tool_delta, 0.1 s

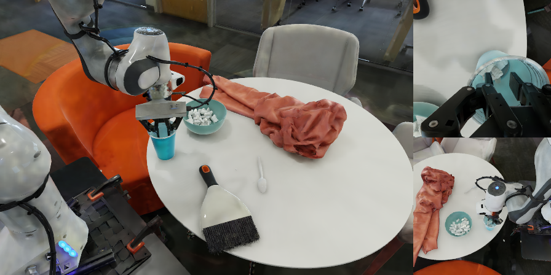R -143 610 684, 0 100 0, -99 0 -12, 29. Camera 701, 0 67 74, 100 1 0

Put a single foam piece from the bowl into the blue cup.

R501500498500500500499
